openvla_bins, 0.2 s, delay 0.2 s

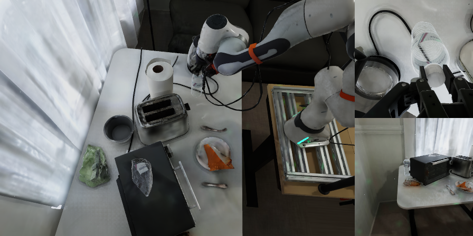R 107 -223 1102, -8 32 94, -80 54 -25, 27. Camera 1099, 1 -45 -89

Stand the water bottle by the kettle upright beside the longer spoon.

136 141 122 128 128 128 1
